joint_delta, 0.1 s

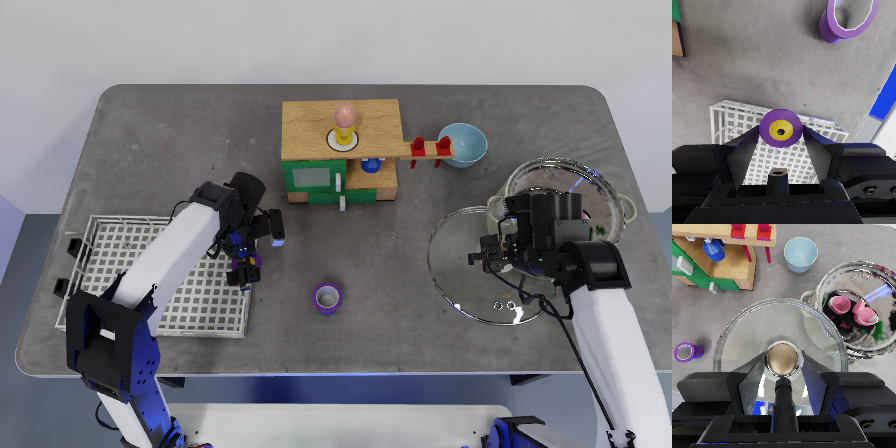R joints 3 72 75 -62 -2 -2, 306 -282 218, 47 6 -88, 10 -99 -1, 45. L joints -21 106 87 -68 0 59, 334 180 91, 1 0 -100, -98 -19 -1, 61. Camera -4 8 915, 46 -1 -89, 0 -100 1

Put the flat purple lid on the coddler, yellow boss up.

R413561554547486478455 L389531540490492503459
